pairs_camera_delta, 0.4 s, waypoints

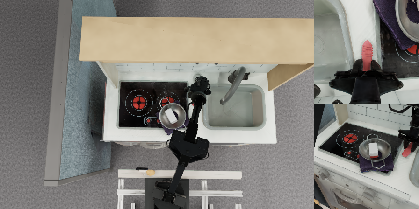R 151 -42 1069, 1 16 99, -99 -12 3, 20. Camera 1120, -1 -19 -98

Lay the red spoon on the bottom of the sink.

position x=+5 y=+6 z=-18 rotation rx=-1.0 ry=-0.6 rz=-0.8 grip=-20
